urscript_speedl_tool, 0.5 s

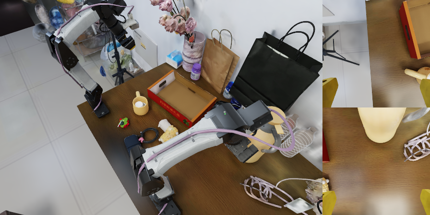R 246 601 297, 36 89 27, 57 2 -82, 94. L -172 615 863, 39 90 21, 52 -2 -86, 94. Camera 909, 0 81 59, 100 0 0

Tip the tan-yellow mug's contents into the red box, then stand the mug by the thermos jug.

speedl(in_tool([0.000, 0.000, 0.000, 0.00, 0.00, 0.00]), a=5) # right
rq_move(0) # right
speedl(in_tool([-0.044, 0.083, 0.051, -0.40, 0.16, 0.48]), a=5) # left
rq_move(0) # left
